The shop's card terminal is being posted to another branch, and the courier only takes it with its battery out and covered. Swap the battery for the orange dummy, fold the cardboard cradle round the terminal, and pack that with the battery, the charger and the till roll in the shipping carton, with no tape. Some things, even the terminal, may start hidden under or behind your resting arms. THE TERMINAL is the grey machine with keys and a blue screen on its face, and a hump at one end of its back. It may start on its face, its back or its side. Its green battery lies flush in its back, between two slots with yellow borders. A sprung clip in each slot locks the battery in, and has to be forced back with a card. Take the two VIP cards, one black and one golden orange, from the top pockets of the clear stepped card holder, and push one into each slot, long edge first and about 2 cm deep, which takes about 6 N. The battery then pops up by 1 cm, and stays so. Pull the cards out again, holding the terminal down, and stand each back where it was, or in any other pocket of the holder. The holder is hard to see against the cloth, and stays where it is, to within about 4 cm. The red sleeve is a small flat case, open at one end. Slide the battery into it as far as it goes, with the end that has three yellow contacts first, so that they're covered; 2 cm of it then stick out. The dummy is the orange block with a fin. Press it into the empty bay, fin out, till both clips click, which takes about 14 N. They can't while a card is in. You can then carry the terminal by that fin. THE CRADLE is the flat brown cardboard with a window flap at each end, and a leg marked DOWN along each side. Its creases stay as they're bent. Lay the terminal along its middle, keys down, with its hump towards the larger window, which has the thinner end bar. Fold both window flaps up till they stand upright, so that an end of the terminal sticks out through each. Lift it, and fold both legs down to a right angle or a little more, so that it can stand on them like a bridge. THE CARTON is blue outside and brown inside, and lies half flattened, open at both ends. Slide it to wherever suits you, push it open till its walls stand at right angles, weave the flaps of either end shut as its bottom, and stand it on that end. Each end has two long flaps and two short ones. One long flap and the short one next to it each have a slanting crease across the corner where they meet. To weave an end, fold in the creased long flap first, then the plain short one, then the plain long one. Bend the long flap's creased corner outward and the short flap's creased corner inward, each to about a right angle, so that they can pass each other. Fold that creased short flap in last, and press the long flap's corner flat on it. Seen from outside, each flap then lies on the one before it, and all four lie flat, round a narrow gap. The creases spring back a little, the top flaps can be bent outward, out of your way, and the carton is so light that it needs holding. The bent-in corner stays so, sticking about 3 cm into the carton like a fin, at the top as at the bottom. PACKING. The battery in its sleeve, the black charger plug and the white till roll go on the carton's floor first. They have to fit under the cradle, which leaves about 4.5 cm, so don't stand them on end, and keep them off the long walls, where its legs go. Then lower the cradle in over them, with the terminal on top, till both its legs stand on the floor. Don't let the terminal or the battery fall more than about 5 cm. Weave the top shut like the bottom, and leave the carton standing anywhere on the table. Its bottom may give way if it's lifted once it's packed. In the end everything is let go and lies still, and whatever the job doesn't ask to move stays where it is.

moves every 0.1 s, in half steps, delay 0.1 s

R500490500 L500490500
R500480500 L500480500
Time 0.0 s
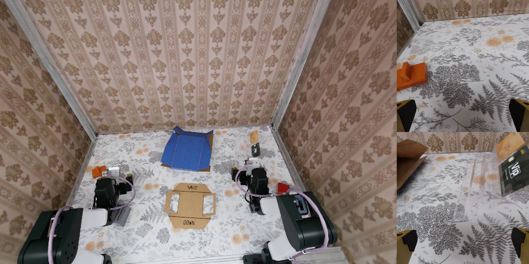C547 R555700373494541591600503505094 L399700362479542588598512517094

R500462500 L501460498
R499438502 L502436501
R498412489494500500500 L517414489494504494500
R497400473482500498500 L531404477483506488500
R497400450466498494500 L546406455469510480500
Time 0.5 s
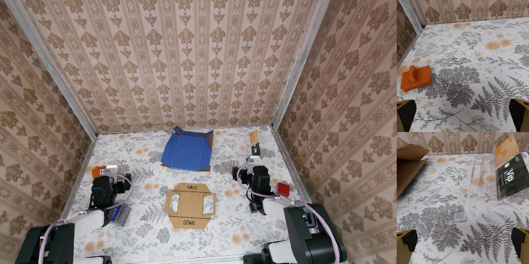C547 R556695371494543590600503505094 L400695361479543588598513517094

R496418427450498493500 L561422437456512476500
R499448408435498492500 L559448417438512476500
R503466395425498490500 L555464405430510477500
R507478392427500491500 L541474398429506479500
R507478392431500492500 L532478397432504482500
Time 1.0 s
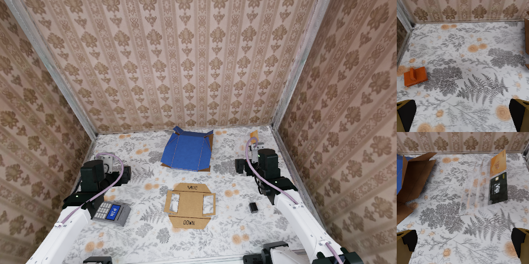C547 R555670363494561579600501506094 L409670354490560579600504509094

R506480394434500494500 L522478395434502487500
R505476396434500494500 L520476397434502489500
R505474398436500496500 L517474398433500491500
R505470398436500496500 L514474395433500491500
R505474402440502496500 L513476398439500493500
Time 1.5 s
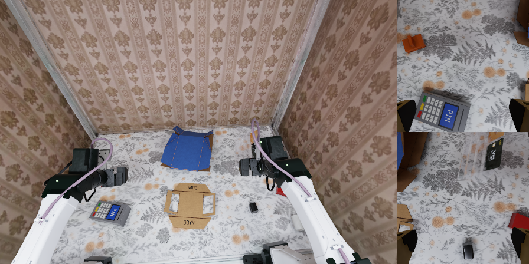C547 R556660350497583555600499506094 L412660341495583556600501508094

R504478406446500498500 L511478404445500493500
R502488418456500499500 L510486419455500495500
R499490432464500500500 L510490431463500495500
R497494448474500501500 L508498448474500495500
R496496463482500502500 L507498462482500496500
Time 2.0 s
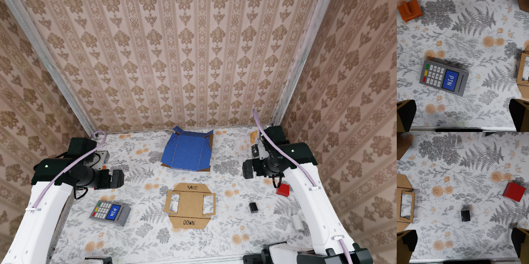C547 R557655340500594534600498506094 L413655331497594535600501508094

R495498473489500502500 L508498473487500495500
R495496479490500503500 L507496479491500497500
R494494481492500504500 L506494483492500497500
R493494483495500502500 L505494485494500498500
R493494485495500502500 L505494485494500498500
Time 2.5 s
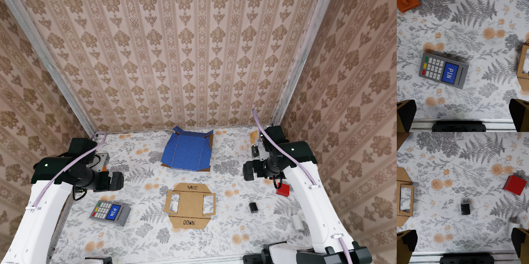C547 R557656338500595531600498506094 L413655329497595531600500507094

R495494485 L505494485494500498500
R495494483495500502500 L505494485494500498500
R495494483495500502500 L505494485494500498500
R495494483495500502500 L505494485494500498500
R495494483495500502500 L505494487
R495494483495500502500 L505496491
R496492488 L504500495
R497494490
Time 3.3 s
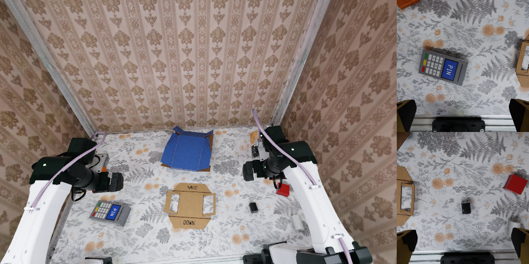C547 R557655337500595530600498506094 L413654327498596529600500507094

R498496495
R497500497
R499498497
hold
hold
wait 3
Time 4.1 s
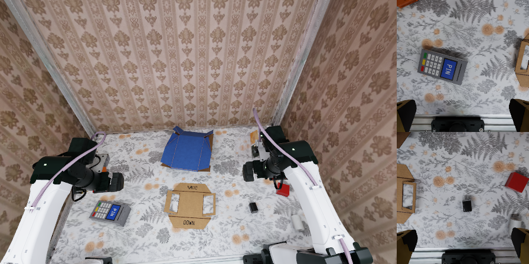C547 R557655336499596529600499506094 L414654327498596529600500507094

hold
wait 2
R492510497503494503500 L496510499499490497500
R485520495507486505500 L494520498496482494500
R474540484514474509500 L491538497492468493500
R464550483521462512500 L487556493486456491500
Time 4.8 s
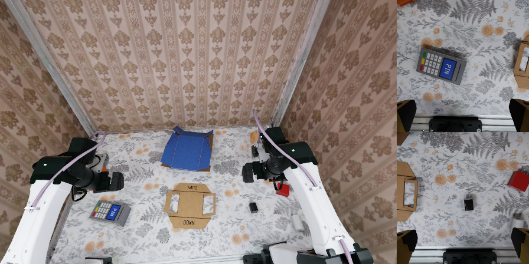C547 R556657335497596528600501508094 L414655327498596528599498512094

R457550489531456515500 L485568495485450488500
R451546500536452517500 L482566502489446490500
R447548505538450518500 L482564508491444488500
R444548508538448518500 L483564511493444489500
R444546508540446519500 L483564511493442489500
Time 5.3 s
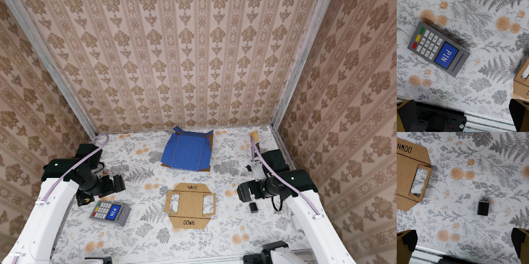C547 R549669327481592535595508531094 L412666324498599516592496540094

R444544508540446519500 L482566508493442489500
R443540505542446519500 L482566508493442489500
R443540505542446519500 L482568508493442489500
R442538503541446521500 L485566507491442488500
R442540501541446521500 L485566507491444488500
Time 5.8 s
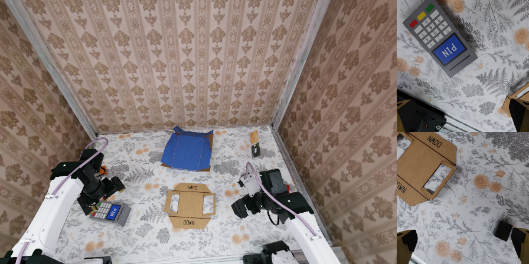C547 R542681324461583540581511557094 L410677323500600508573494569094

R441538500541446521500 L483568505491444490500
R441536498543448522500 L484568503491442490500
R445528500542452519500 L485570501491442490500
R451522500540456519500 L485566501491444490500
R464506506533466514500 L489552500494458492500
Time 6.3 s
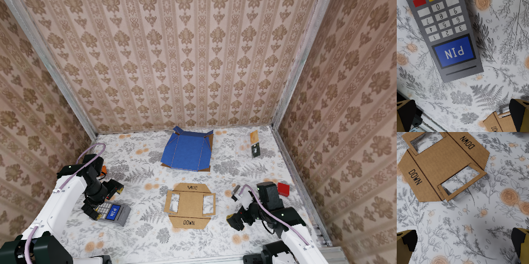C547 R534692320443574537563510577094 L408687324504600502548496588094

R471498509529474513500 L489546500494464494500
R478494509524480511500 L492544499496470494500
R482500504520484509500 L491544497494472494500
R486504504517486506500 L492542493493474495500
R489504502515490505500 L491532495495482496500
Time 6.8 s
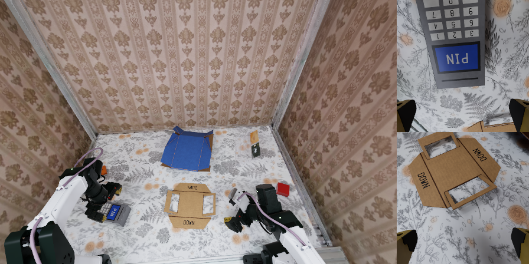C547 R530694320434566536552505585094 L407694324509600499526498597094

R490502503513492505500 L494532494496488499500
R490500503513492505500 L494532492496492499500
R490500503511492504500 L495536490496494499500
R490500503511492504500 L495536490496494499500
R493500502511492504500 L494532492
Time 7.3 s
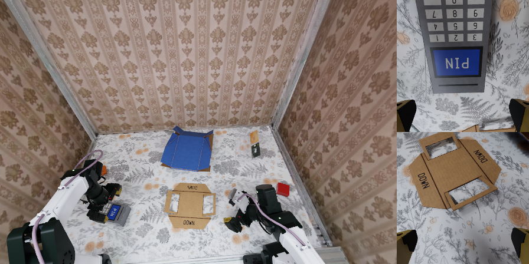C547 R530694320434565537551504586094 L406697324510599499521498598094

R493500502511492504500 L494526492
R493502502511492504500 L494522492
R493502502509494503500 L493520489
R493502502509494503500 L494520487
R495502502509494503500 L494520487
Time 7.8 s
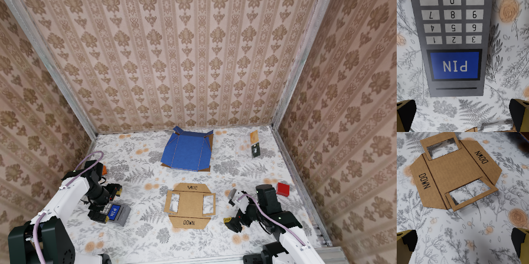C547 R529694320433565536550504586094 L406699325510599500520498598094

R495502502509494503500 L496520486
R495502502509494503500 L496518486
R495502502509494503500 L496518486
R495502502509496503500 L496518486
R495502502508496503500 L496518486
R495500502508496503500 L496518486
R497500503508496503500 L495514490
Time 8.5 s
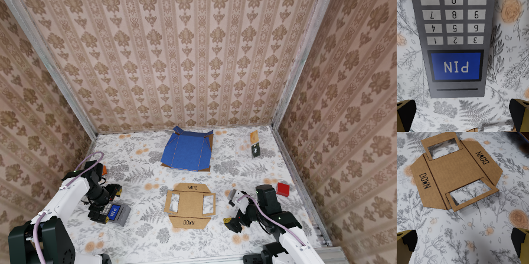C547 R529694320433564536550503587094 L406700324511599499519499598094

R497500503508496503500 L496508494
R497500503508498503500 L496504499
R495500502508498503500 L498504499
R497500503508498503500
R497502503506498502500
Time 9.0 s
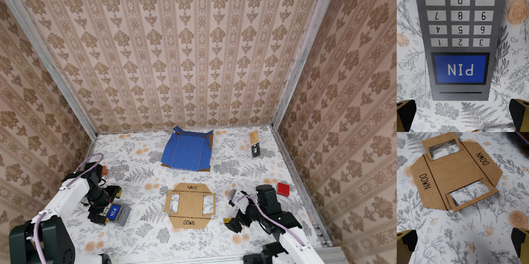C547 R529694320432564536549503587094 L406701324511599499518499598094

R497502503506498502500 L499504497
R497502503506498502500 L499504497
R497502503506498502500
R497502503
R497502501
R497502501
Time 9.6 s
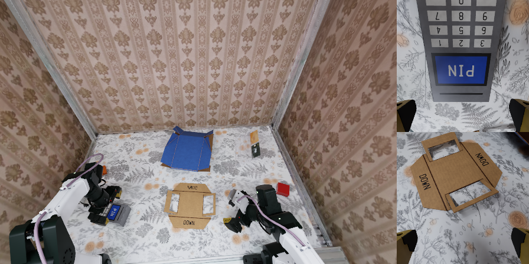C547 R529694320432564537549502587094 L406701323511599498518500598094

hold
hold
hold
hold
hold
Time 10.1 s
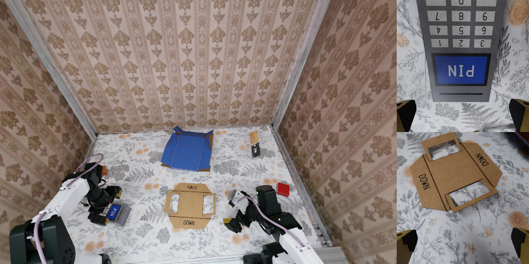C547 R529694320432563537549502587094 L406701323511599498518500598094

hold
L501508498
L501516498
L501526498
L501528503
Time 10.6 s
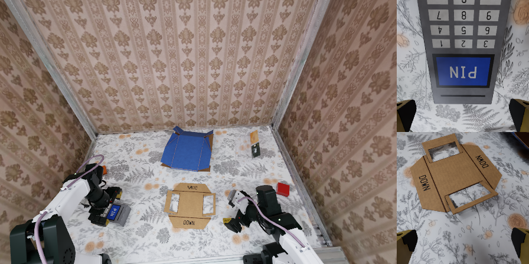C547 R529694320431562537548501587094 L406703323511599498518500598094

L501528504
L500526506
L499526508
L499526508
L499524508
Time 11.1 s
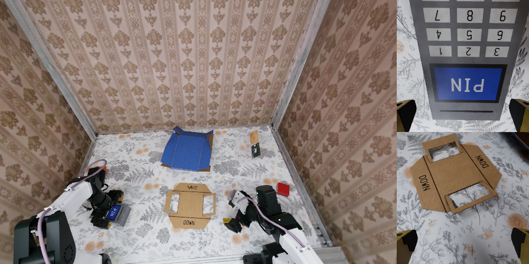C547 R529694320431562538548501588094 L406709322511599497518501598094

L499524508
L499516508
L499514508
L499512508
L500516506
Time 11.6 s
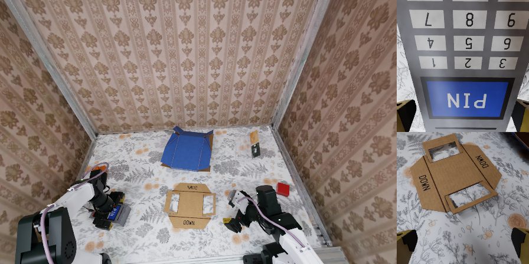C547 R529694320431562538548501588094 L406713322511599497518501598094

L501516504
L501518504
L500512506
L500506506
L500502506
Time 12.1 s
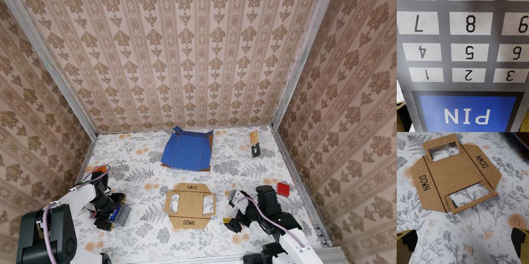C547 R529694320431562538548501588094 L406716322511599497518501598094

hold
hold
hold
hold
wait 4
L500500500499500502460
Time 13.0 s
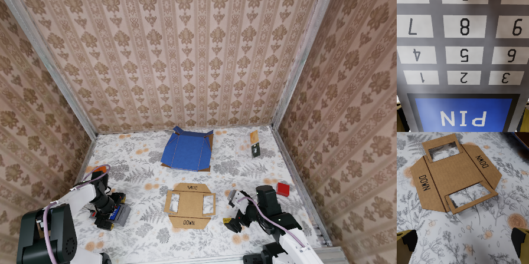C547 R529694320431562538548501588094 L406716323511599498518500598094

L500500500499500502460
L500500500500500500460
L500500500500500500460
L500500500500500500460
hold
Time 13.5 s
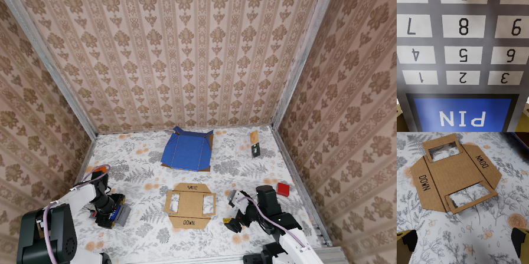C547 R529694320431562537548501588094 L406716323511599498518500598082

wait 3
R492492504503494503500 L500488500
R485484505507488505500 L500478500
R473468510516476510500 L501456498
R460448516524466515500 L501434498
R451434523530460517500 L512424502509510499490
R448418528538456520500 L523422508520522498490
R445412529541454523500 L537434505526534499490
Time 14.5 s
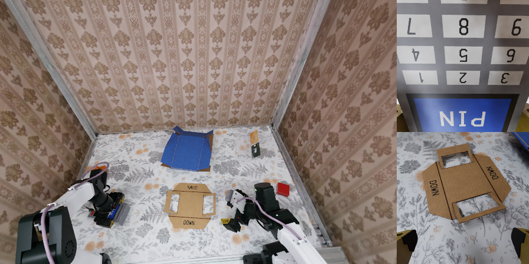C547 R524691321423557530535498594094 L406712323511599499519499598082

R446412525541454523500 L545446505529544496490
R445416523541454523500 L547458504529548496490
R446416521541454523500 L549468500529548496490
R446416519541452523500 L548470509534548495490
R448416520538452524500 L547466517540550495490
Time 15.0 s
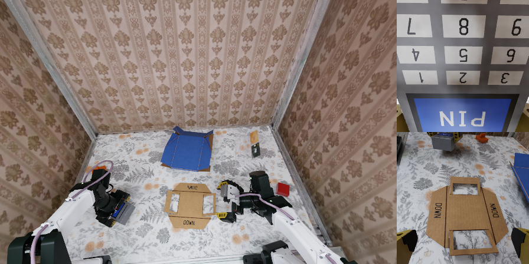C547 R516682324413545518513487598094 L413705323513599509539486591082

R449418518538452524500 L546462525544550496490
R448422514536452524500 L548460532548552496490
R449424512536454524500 L549460535550552497490
R452428510534454523500 L551460535550550497490
R459438507529460521500 L551458535552550497490
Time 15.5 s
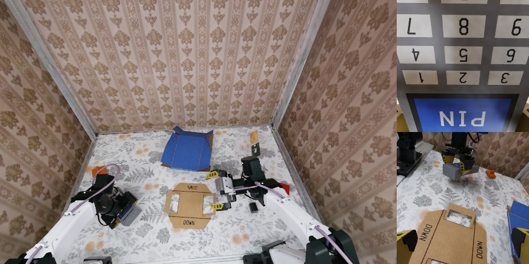C547 R506669329405531499487465593094 L422703321521596521564470571082

R465448502522464516500 L552454540553552495490
R476464496513472511500 L552452540554550496490
R481472493507476509500 L555450543557552495490
R491484490501484504500 L557448542559552495490
R494490492497490503500 L557444544560552494490
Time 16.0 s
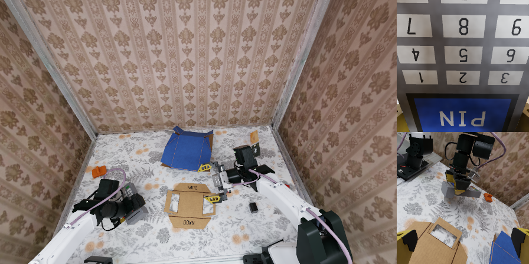C547 R501661331404524486475449582094 L430701322529590532580459544082

R496494492493494502500 L559440544561550494490
R496494494493494502500 L560438545564550493490
R495494496493496502500 L562436546566550494490
R495494496491496501500 L562432546566550494490
R495494496491496501500 L564428546568550493490
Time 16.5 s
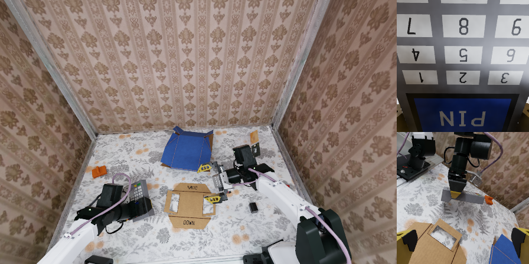C547 R501661331404524485474448581094 L438700323540583540587452512082

R495496496491496501500 L564424546571550491490
R495494496491496501500 L565422544573550492490
R495494496491496501500 L567418545574548490490
R495496496491496501500 L569414546575548491490
R495496496491496501500 L569412544578548490490
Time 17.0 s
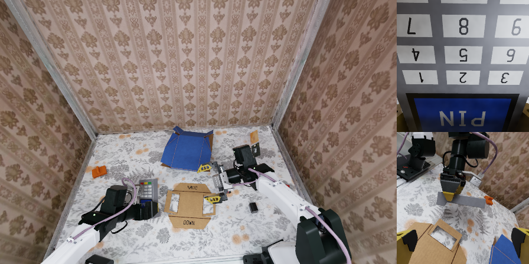C547 R501661331404524484474448581094 L446698325551573545586453479082

R495496496491496501500 L570410542579548488490
R495496496491496501500 L569408539579546488490
R497496497492496499500 L571406540581546488490
R496496499492496499500 L571406538581546488490
R496494499494498500500 L572406536581544486490
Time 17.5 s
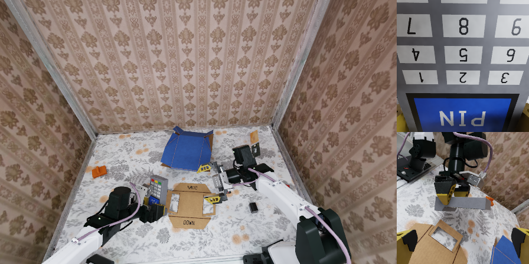C547 R500661330404523484473448581094 L455695327563561548576462448082

R496494499 L571402534582544485490
R496496499 L571398532584544485490
R498496499 L570394529586542484490
R498496499 L571394527587542482490
R499496497494498500500 L570394525587540482490
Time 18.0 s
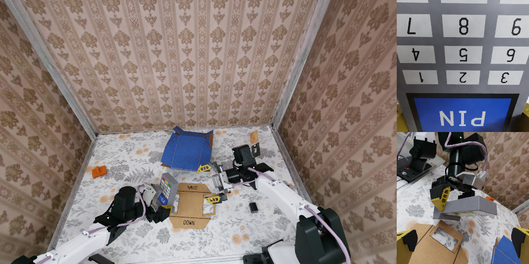C547 R500661330404524483473449582094 L464693330574547547562478424082

R498496499 L569392522587538482490
R498496499 L568388518590538481490
R498494499 L567386515592538480490
R498496499 L566388513592536480490
R498494499 L552392510578528479490
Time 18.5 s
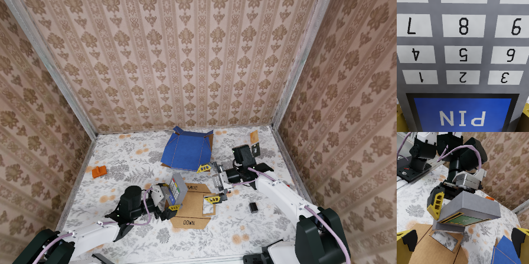C547 R500661330404524483473449582094 L474690332584533543545502411082

R498494499 L548388509576526478490
R498494499 L545388510574524477490
R498494499 L545392510571522479490
R498494499 L539396510561518479490
R498496499 L536390511559516478490
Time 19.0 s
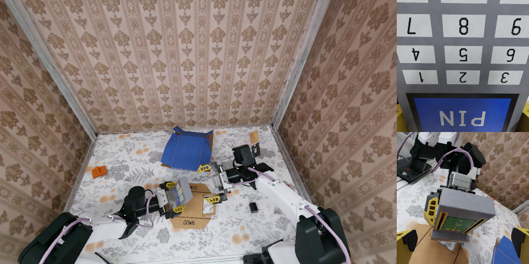C547 R500660330404523483473449582094 L480689332589523538534520408082

L536388513559516478490
L538394512559516478490
L535400510556516480490
L533402508554516479490
L531402507552514478490
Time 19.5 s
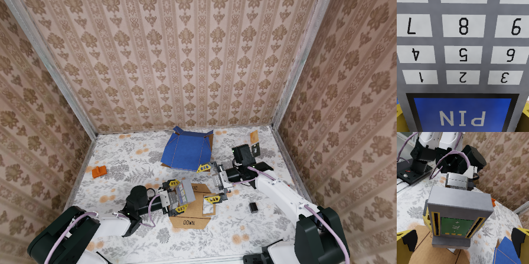C547 R500660330404523482473450582094 L483686333592517536529532410082

L527402508548512479490
L521406505543510479490
L519408507539508480490
L517412506536508481490
L517416506536508483490
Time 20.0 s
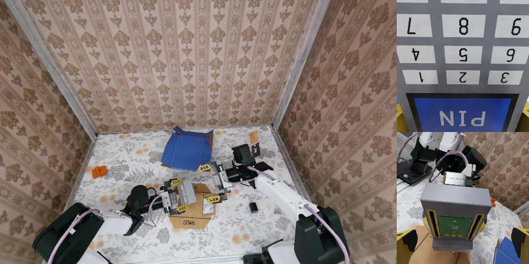C547 R500660330404523482473451583094 L485685333593513534527537411082

L517416506534508482490
L517416506534506482490
L517418506534506482490
L514418507534506482490
L514418507534506482490
L514418507534506482490
L514418507532506482490
L514418507532506482490
L514418507532506482490
L514418507534506482490
L514418507534506482490
L513424507531506484490
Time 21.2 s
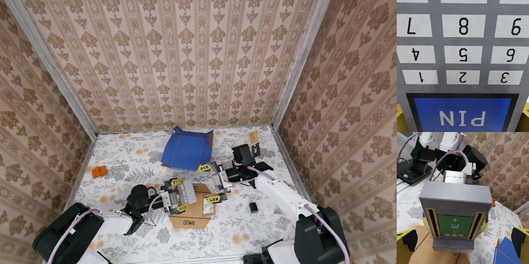C547 R500660330404523482473451583094 L485683334594512533526539412082

L511434504527504484490
L509436503526504486490
L509436503526504486490
L509440503524504485490
L509440503524504485490
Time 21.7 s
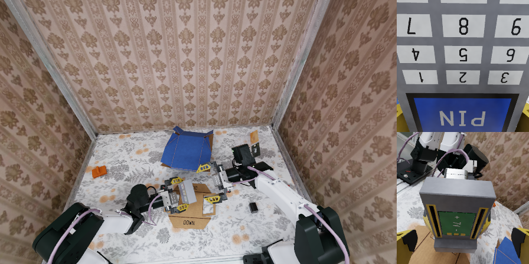C547 R500660330404523482473451583094 L485682334594510533526541413082

L509440503524504487490
L509442503524504487490
L509442503524504487490
L509442503524502487490
L509442503524502487490
L509442503524502487490
L509442505524502487490
L509442505524502487490
L507446505521502488490
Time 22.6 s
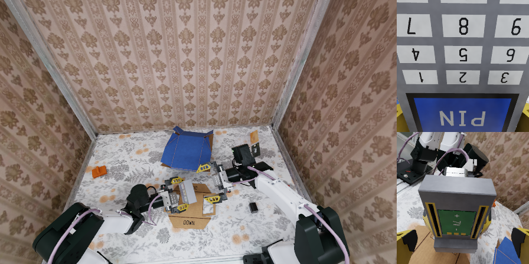C547 R500660330404523482473451583094 L486681334594509533526542413082

L505450504521502488490
L506452502519502490490
L506452502519502490490
L506454502519502490490
L506452502519502490490
L506454502519502490490
L506454502519502490490
L506454502519502490490
L506454502519502490490
L506454502519502490490
L504456501518502492490
L502466501513502492490
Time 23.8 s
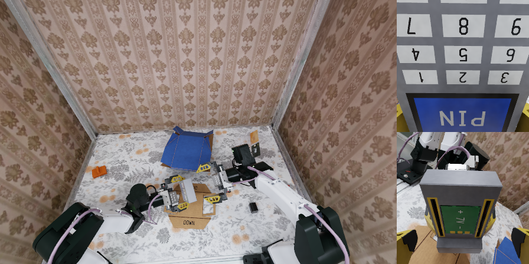C547 R500660330404523482473451583094 L486678334594505533527545415082

L501478498508502494490
L501484498506500496490
L500488500
L498490499
L498492499
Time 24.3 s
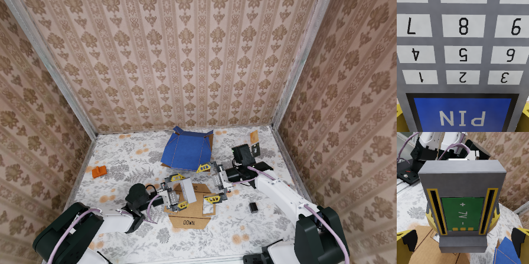C547 R500660330404523482473451583094 L487675334595502532527548417082

L497494501
L497494501
L498494499
L498494499
L498494499
L497494501
L497494501
L498494499
L497494501
L497494501
L498494499
L498494499
L497494501
R494502500 L497494501
R490502499 L497494501
R484506497 L498494499
R484508498 L497494501
R483512500 L498494499
R485516501 L498494499
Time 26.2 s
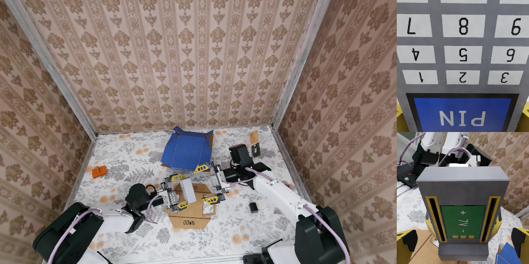C547 R497659329405522479471451582094 L487675334595501532527548417082

R490516503 L498494499
R490516505501506498500 L497494501
R490518505501506496500 L497494501
R492518506501508496500 L498494499
R491520507501508496500 L498496499
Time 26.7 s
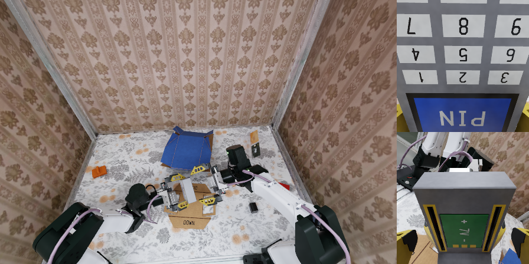C547 R495659328405520477470451582094 L487675334595501532527548417082

R491522507501508496500 L498494499
R493520508501508496500 L497494501
R497520509502510494500 L497496501
R499520510500510494500 L498496499
R501520509500510494500 L498496499
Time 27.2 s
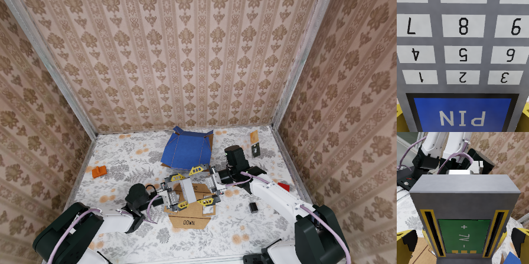C547 R493659327405520477470450581094 L487675334595501532527548417082

R501520509500510494500 L498496499
R501520509502508494500 L497496501
R501520509502508494500 L498496499
R501520509502508494500 L498496499
R501520509502508494500 L498496499
R501520509502508494500 L498496499
R501520509502508494500 L497496501
R502516507501508496500 L497496501
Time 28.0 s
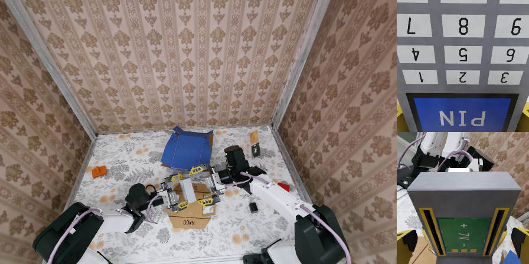C547 R493660328405521478471451582094 L487675334595501532527548417082

R501510504501506498500 L498496499
R501502503 L498496499
R499496502 L497496501
R500496500 L497496501
hold
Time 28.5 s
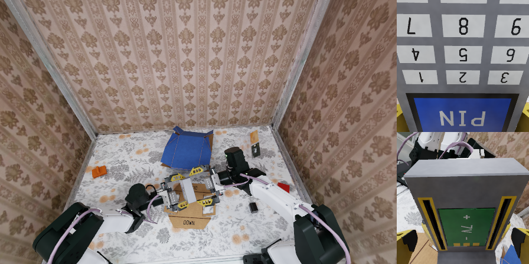C547 R493663328404522481472451583094 L487675334595501532527548417082

hold
hold
L498496499
R501496498
R501494498
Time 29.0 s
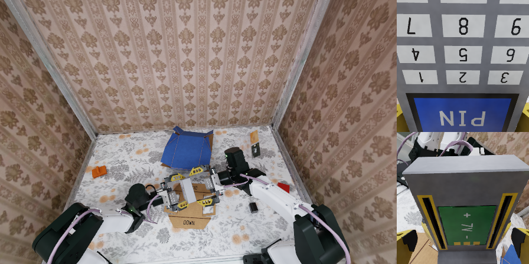C547 R493663328404522481472451583094 L487674334595501532527549417082

R501494498
R501494498
R501494498
R501494498
R501494498
R501494498
R500496500
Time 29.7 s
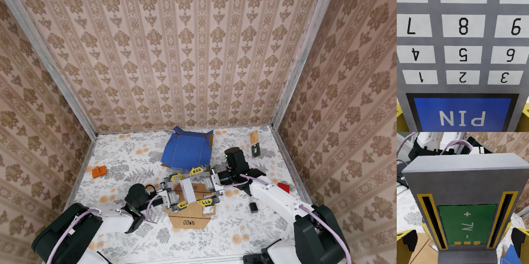C547 R493662328404522481472451583094 L487674334595500532527549417082

hold
hold
R496500499
R492502499
R488502498
R487504500
